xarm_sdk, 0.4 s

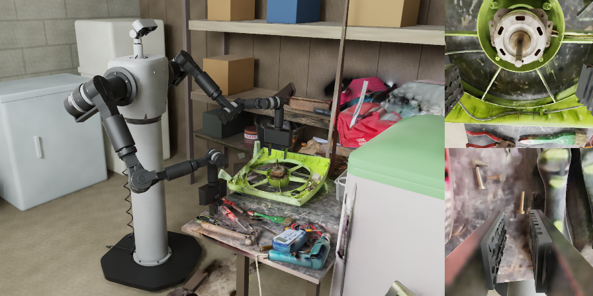R 442 -175 36, 1 0 -100, -40 -92 -1, 17. L 637 239 190, 1 1 -100, 98 -21 0, 80. Camera 1031 -1677 936, -32 88 -34, 94 34 0
right.set_servo_cartesian([441.7, -175.4, 35.6, -179.6, -0.7, -23.8])
right.set_gripper_position(176)
left.set_servo_cartesian([636.7, 238.9, 190.2, 179.7, -0.7, 77.6])
left.set_gripper_position(850)

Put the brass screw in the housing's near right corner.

right.set_servo_cartesian([441.9, -175.6, 30.0, -179.7, -0.7, -23.5])
right.set_gripper_position(161)
left.set_servo_cartesian([636.8, 239.1, 190.1, 179.7, -0.7, 77.6])
